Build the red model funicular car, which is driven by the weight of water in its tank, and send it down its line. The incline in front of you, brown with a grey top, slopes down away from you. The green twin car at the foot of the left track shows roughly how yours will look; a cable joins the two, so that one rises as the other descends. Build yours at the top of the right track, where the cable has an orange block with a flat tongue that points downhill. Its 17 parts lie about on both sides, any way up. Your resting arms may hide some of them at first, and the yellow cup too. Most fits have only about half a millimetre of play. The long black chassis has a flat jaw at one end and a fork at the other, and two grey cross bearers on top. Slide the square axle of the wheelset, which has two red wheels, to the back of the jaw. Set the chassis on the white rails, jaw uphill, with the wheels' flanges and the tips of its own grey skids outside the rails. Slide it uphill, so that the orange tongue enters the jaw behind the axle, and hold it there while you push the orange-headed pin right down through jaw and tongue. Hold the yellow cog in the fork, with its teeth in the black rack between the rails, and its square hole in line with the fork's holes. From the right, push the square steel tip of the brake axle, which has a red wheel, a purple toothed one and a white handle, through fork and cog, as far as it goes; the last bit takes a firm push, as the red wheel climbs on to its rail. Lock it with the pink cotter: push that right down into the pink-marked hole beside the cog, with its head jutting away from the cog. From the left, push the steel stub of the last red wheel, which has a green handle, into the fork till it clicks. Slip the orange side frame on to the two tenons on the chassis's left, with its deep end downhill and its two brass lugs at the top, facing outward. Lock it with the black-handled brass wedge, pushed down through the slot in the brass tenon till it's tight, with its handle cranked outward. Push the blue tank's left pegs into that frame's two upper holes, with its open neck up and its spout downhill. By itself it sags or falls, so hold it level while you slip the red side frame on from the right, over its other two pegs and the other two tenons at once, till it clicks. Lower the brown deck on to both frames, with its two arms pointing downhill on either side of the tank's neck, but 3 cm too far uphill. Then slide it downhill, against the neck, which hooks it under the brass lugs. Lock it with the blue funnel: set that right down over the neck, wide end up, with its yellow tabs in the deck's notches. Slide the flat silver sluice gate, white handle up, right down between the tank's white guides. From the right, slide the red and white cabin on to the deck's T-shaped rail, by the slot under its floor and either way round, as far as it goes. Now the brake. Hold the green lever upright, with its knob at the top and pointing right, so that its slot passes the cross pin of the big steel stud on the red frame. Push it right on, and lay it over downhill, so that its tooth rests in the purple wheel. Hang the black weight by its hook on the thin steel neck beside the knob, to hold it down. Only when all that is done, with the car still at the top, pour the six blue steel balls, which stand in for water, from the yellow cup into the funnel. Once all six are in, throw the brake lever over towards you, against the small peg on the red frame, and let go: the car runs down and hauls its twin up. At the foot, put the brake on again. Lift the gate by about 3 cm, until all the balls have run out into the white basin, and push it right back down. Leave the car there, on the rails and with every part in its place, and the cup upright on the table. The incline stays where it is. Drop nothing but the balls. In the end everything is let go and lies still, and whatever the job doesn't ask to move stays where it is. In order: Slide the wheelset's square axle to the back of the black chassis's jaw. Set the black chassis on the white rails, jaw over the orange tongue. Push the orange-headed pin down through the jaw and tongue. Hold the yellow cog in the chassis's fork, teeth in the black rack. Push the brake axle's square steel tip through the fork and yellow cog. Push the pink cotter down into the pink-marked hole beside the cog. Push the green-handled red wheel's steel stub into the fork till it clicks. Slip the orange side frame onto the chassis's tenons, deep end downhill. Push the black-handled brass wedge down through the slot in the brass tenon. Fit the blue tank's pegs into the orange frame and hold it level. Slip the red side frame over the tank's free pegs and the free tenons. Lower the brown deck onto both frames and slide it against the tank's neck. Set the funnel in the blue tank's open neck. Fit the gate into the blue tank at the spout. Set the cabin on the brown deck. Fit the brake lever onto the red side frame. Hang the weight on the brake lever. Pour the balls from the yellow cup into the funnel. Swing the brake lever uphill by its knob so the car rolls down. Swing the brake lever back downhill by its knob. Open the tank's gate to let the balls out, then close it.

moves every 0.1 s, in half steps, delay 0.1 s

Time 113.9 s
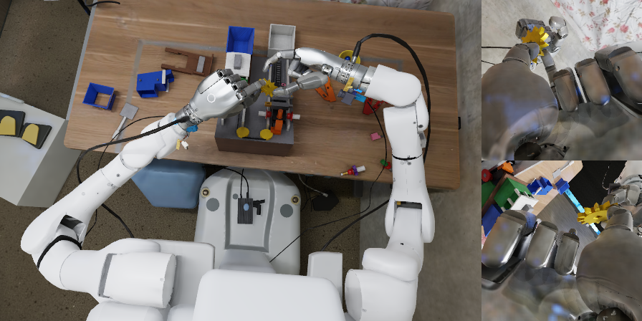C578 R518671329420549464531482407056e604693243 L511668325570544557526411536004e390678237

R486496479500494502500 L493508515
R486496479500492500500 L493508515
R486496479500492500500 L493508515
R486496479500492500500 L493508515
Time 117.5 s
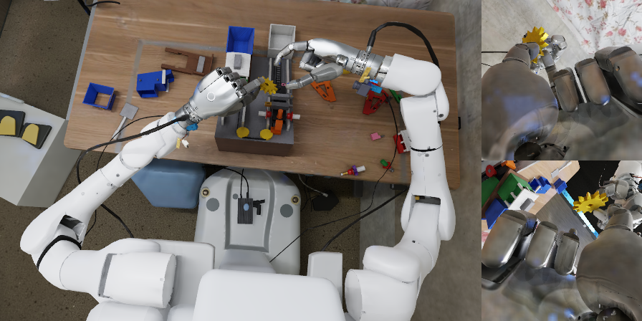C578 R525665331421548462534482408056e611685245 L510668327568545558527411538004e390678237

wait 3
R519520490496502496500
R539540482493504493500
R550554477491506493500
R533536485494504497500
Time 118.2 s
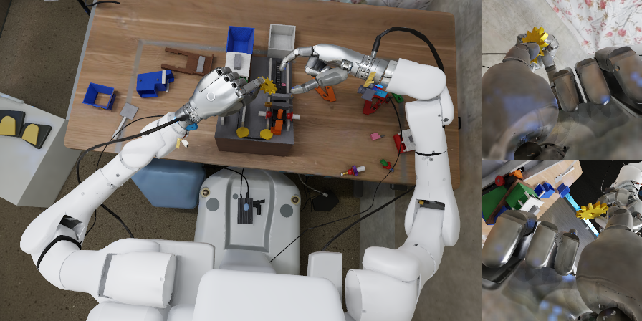C578 R530669328422550462532479408056e613685241 L510669327568545558527411538004e390678237

R533538485493504495500e529480465
R540544480493504493500e534474459
R550558477491506489500
R533540487493504495500
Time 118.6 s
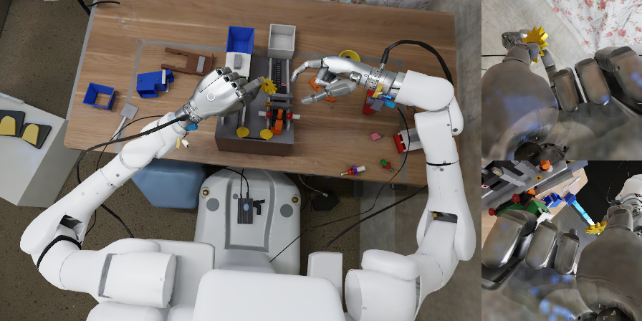C578 R538678324424552462528473408056e618682233 L510669327568545558527411538004e390678237

R535538487493504495494
R542546482493504493494
R552556477491506491500e524474456
R533538485493504495500e521472470
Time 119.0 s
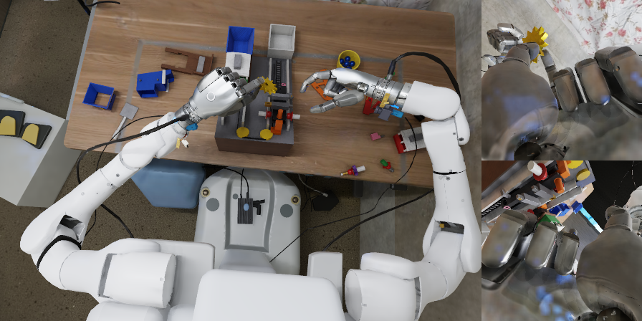C578 R545685321425554461525469408053e621680228 L510669327568545558527411538004e390678237

R535540487493504495500
R542548482491504493500
R552558477489506491500
R535536485493506495500
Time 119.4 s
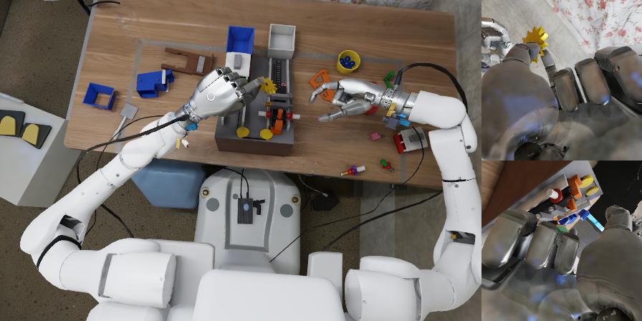C578 R552693318427556460521463409053e624676222 L510669327568545558527411538004e390678237

R535538485493506495496e514478475
R542546482493506493500e515472472
R552558477491506491500
R535540483493504495500
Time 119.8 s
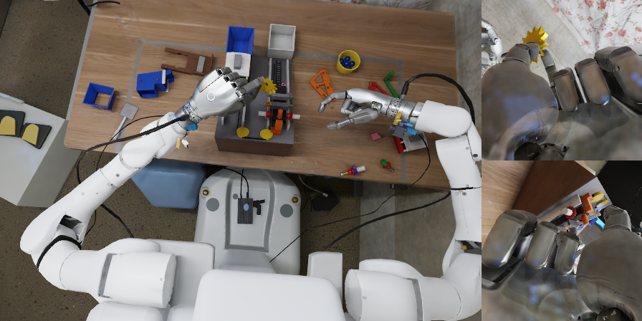C578 R560700314428558461517459410049e626673216 L510669327568545558527411538004e390678237

R535538483493504495500
R542544480493504493500
R554556477489506491500e508478479
R535538485493504495500e509476487
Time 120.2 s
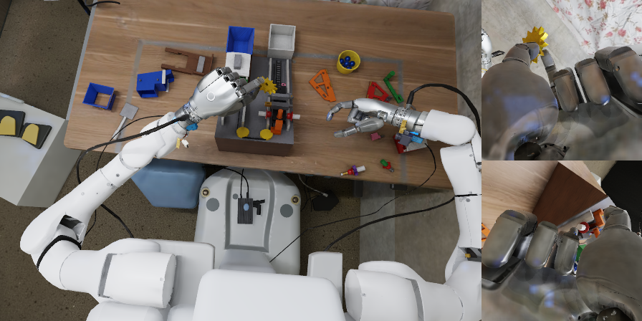C578 R567708310430559460513455412049e626672213 L510669327568545558527411538004e390678237

R535538485493506495496
R542546480491506493500
R554556475491506491500
R535536485493504495500
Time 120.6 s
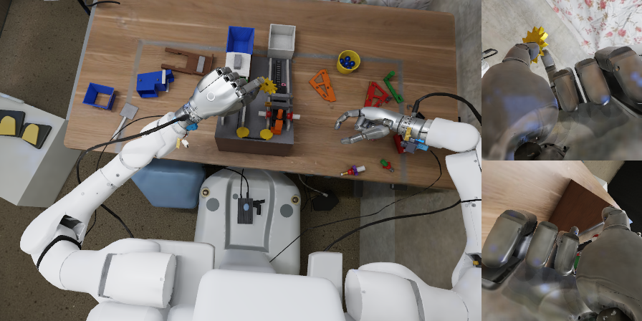C578 R575716307432561459508450414044e627669210 L510669327568545558527411538004e390678237

R533536485493504495500
R542546480493504493500
R552558475491506491500
R535536483493506495500e503488492
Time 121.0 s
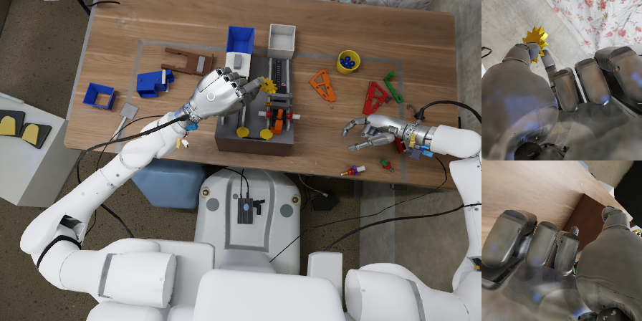C578 R583724304434562458503446416044e627669208 L510669327568545558527411538004e390677237

R533536483493504495496e503488494
R544544480493504493500
R552558473491506491500
R532540481493504495500
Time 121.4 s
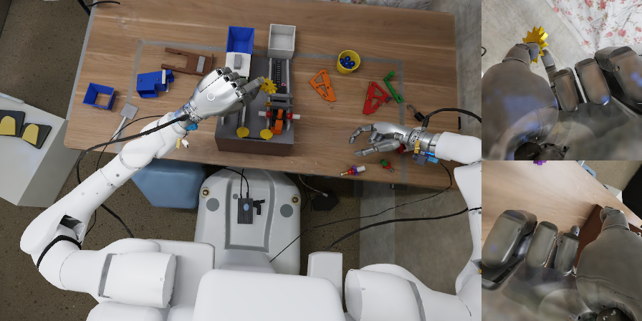C578 R590731300436564457498443418040e628667207 L510669327568545558527411538004e390677237

R530538481493504495500
R540546478491506493500
R548554475489506493500
R532538481493504495500
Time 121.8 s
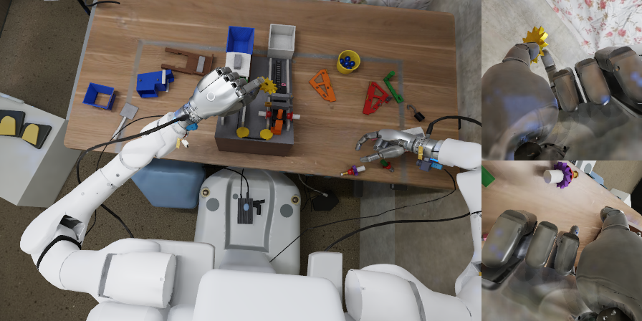C578 R598739297438565456493440420040e627668206 L510669327568545558527411538004e390677237

R527530485495504494500
R525528488496504496500
R527530487496504496500
R521526488
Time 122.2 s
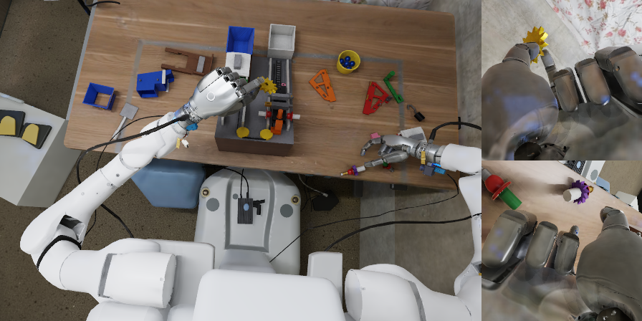C578 R603745294439565456489438423040e627668207 L510669327568545558527411538004e390677237

R515520491496502498500
R511516491
R511516493498502496500
R511516493
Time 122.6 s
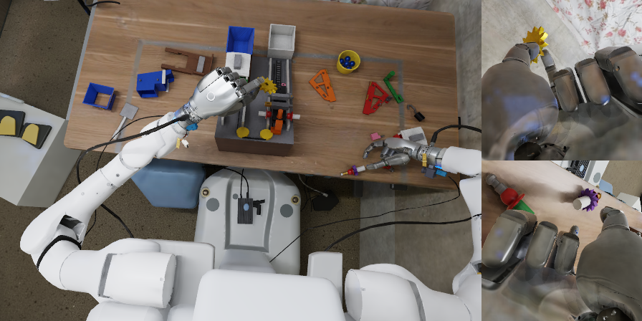C578 R606748293439566455488436424040e627669207 L510669327568545558527411538004e390677237

R511514493
R511514493498502498500
R505512493
R502508496
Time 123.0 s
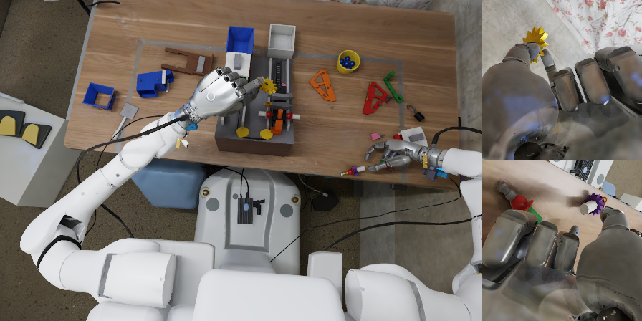C578 R608749292440566455487436424040e627669207 L510669327568545558527411538004e390677237

R502506498
R502504498
R502504498
R502504498
R500504498
R500504498
R500504498
R500504498
R500504498
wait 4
R493510495
R487516491
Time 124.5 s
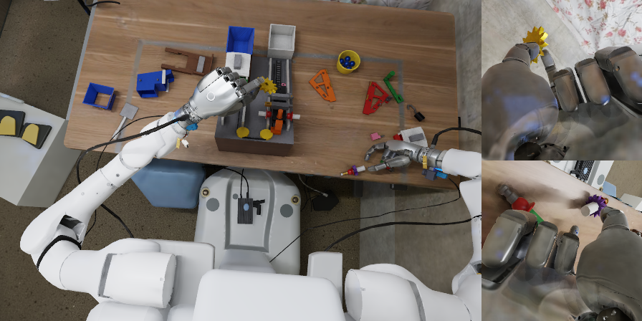C578 R608751291440566455486436424040e627669207 L510669327568545558527411538004e390677237

R483516490498500500500
R485512493
R487512495
R489512495
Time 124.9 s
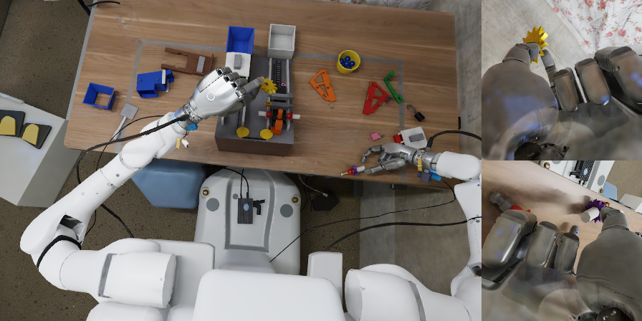C578 R606753290440566455485435425040e626670206 L510669327568545558527411538004e390677237

R489510495
R489508495
R489510493
R493510493
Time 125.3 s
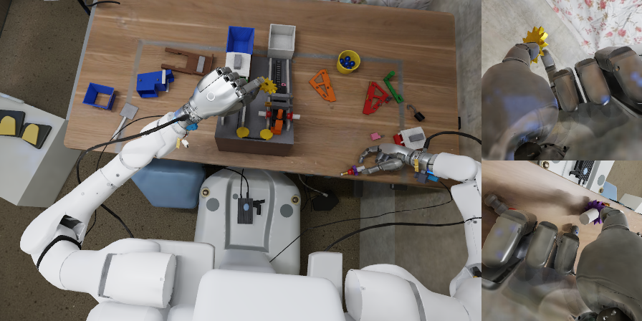C578 R604754290440566455486436424040e626670205 L510669327568545558527411538004e390677237

R497510492
R499510492
R499510492
R499510490
R499510490
R499510492
R497510492
R497510492
R499510492
R499510492
R499510492
R499510490
R499510490496502498462
R499510492496502498462
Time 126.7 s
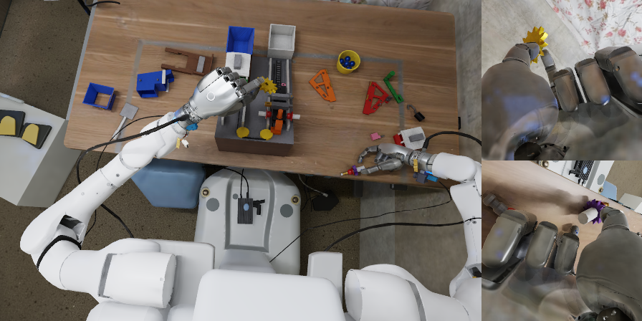C578 R604754290440566456486436424026e626670205 L510669327568545558527411538004e390677237

R499510490498500498492
R499510490498500498492
R499510490498498498492
R499494490
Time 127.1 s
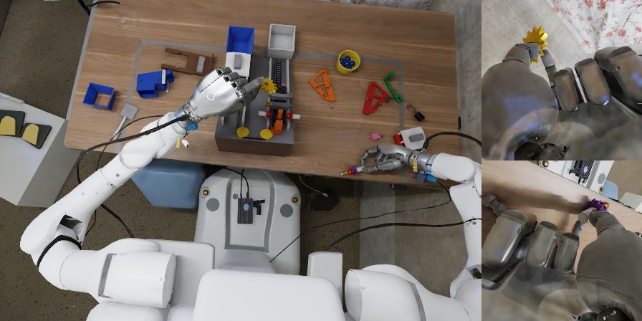C578 R604755290440567456485436424012e626670204 L510669327568545558527411538004e390677237

R501480490
R501466494
R500458502
R500472502
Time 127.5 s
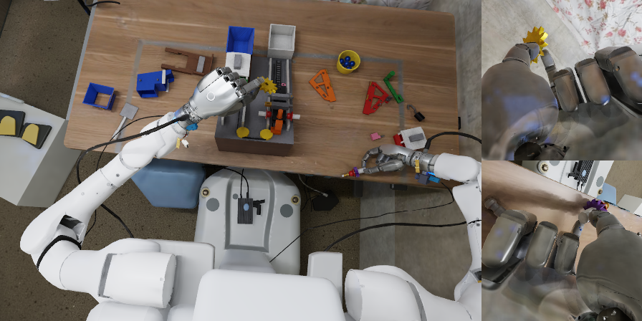C578 R604751289440566455485435425012e627668203 L510669327568545558527411538004e390677237

R500488500
R498496500
R498496502
R500496502
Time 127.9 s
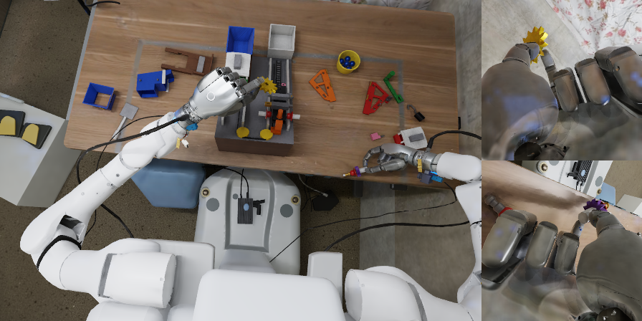C578 R604749288441566455485435425012e627667202 L510669327568545558527411538004e390677237

R500496502
R500496502
R500496502
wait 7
R484488524500504504492 L505498510503504506499
R468476545501508508492 L510496519503508514499
R461470558503508508492 L512490525504508518499
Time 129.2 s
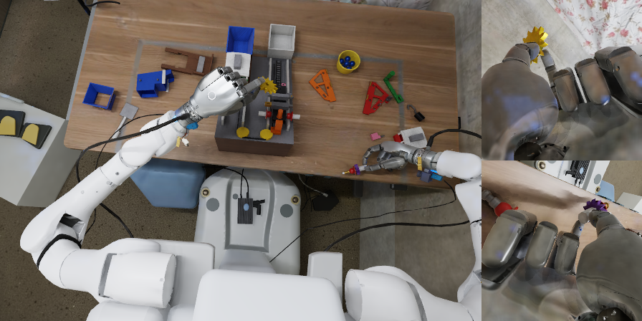C578 R602747291438565456485435426012e627667203 L511669328568547557530412537004e390677239

R459472558503506508492 L513498529506508520499
R459472558503506510492 L515512529506510522499
R459474558503506510492 L515522533504510522499
R459474560503508508492 L515520533504510520499
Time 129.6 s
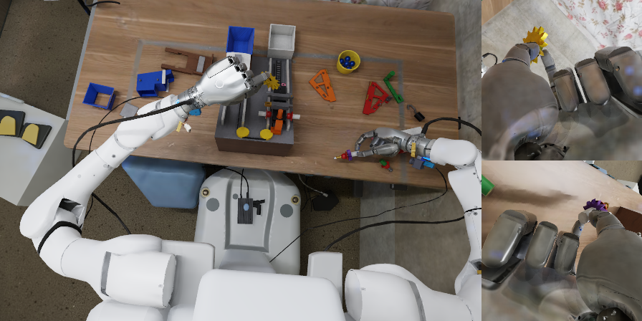C578 R594741302432562460485435426012e627668208 L513672333563556553545417533004e391675248

R456476562503508508492 L517522533506510520499
R455476560503508510492e491526529 L517522533506510520499
R455478560503508510492e489530531 L517522533504510520499
R456478562503508510492 L517522533504510522499
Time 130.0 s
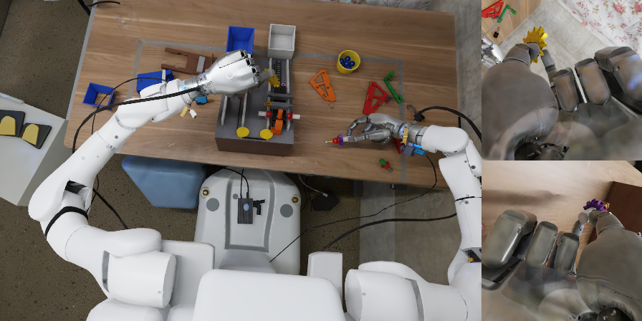C578 R586736315426557465484434426012e626672214 L516680339557565550560425528004e395674259

R458480562503506510492 L519522530504512522499
R456482562503508510492 L519522530504512520499
R456486564503508510492 L519524532506510520499
R456486562503508510492 L519524532506510520499
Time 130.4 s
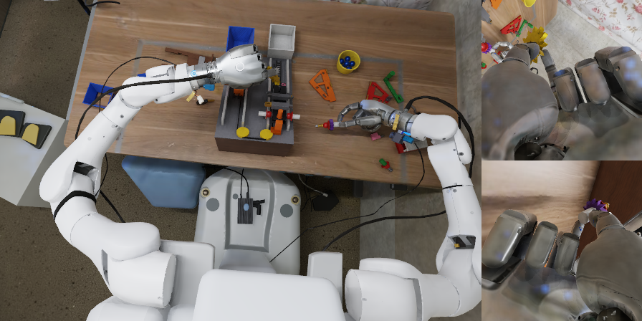C578 R578733326421553470484435426012e624677220 L519686344551571548572434522004e400673268

R456488564503508510492 L521524530504510520499
R458492564503508508492 L521526532504510522499
R458494564501508508492 L521526530504512522499
R458494564501508510492 L521526530504512520499
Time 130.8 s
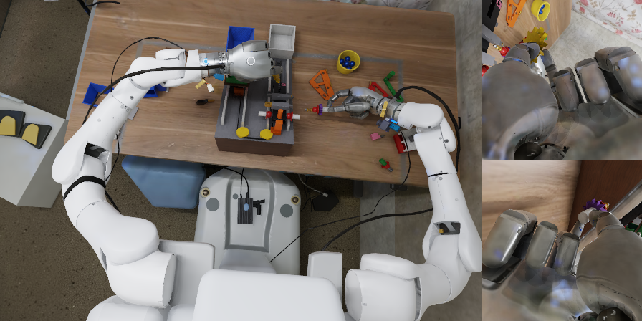C578 R570731338416548475484434426012e620682228 L522693350543578546582445515004e407671278

R456494564503508510492 L521526530504510520499
R458496564503508510492 L521528528504510520499
R454498548501506506492 L523536534504514524499
R453500535500504504492 L528544540505516528499
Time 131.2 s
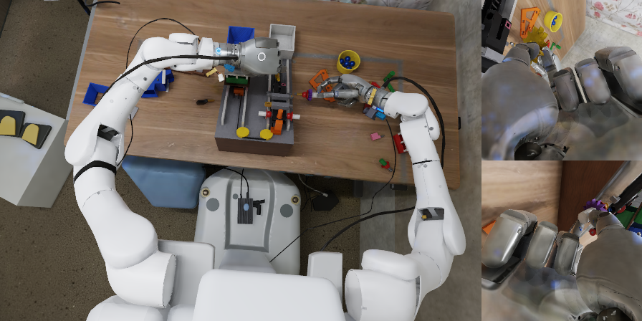C578 R562731349412543481484434426012e614686236 L524701356534582546591458508004e416667287

R467500517 L523522526502510518499
R484500505 L524522524502510518499
L521540532504512526499
L520532524504510520499
